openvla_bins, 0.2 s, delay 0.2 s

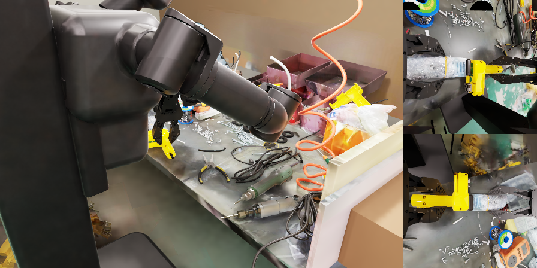R -120 18 1138, -13 64 76, 94 -15 30, 30. L -174 -35 1301, 20 97 -13, -94 15 -30, 54. Camera 602, 0 -88 -47

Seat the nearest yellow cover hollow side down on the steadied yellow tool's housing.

127 129 129 128 128 128 0 128 128 128 128 128 128 30
